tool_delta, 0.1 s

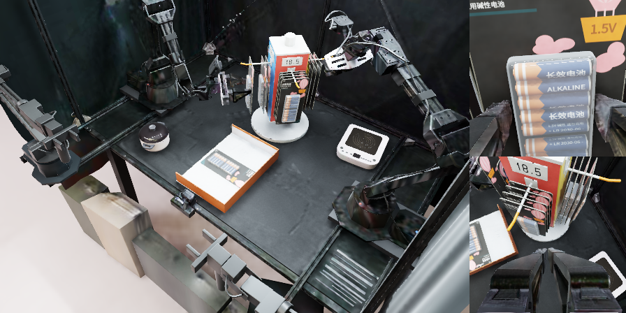R 286 608 918, -27 80 53, 89 0 45, 0. L 43 769 1074, 99 -1 12, 12 4 -99, 50. Camera 963, 0 73 69, 100 0 0

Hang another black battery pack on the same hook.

R500500500500500500500 L500499514500500500487
